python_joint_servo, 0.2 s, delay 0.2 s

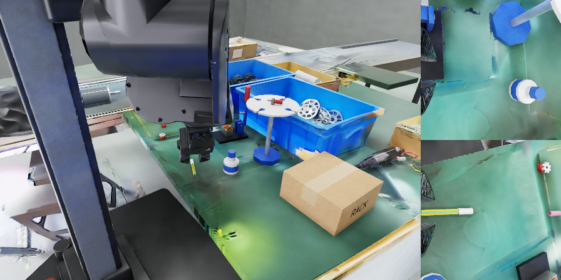R joints 32 -33 37 -113 14 28 15, 117 -48 57, 27 51 -82, 89 -46 0, 24. L joints -17 36 -49 -90 -19 11 -62, 311 80 95, -13 -50 -86, -96 28 -1, 22. Camera -246 -626 523, 51 70 -50, 81 -59 0
right.servo_j([0.552, -0.581, 0.653, -1.977, 0.236, 0.483, 0.269])
right.gripper.move(0.024)
left.servo_j([-0.294, 0.632, -0.855, -1.571, -0.335, 0.199, -1.083])
left.gripper.move(0.022)

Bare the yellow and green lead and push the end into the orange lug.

right.servo_j([0.541, -0.586, 0.662, -1.984, 0.243, 0.499, 0.279])
left.servo_j([-0.142, 0.653, -0.935, -1.674, -0.407, 0.168, -1.004])
left.gripper.move(0.021)
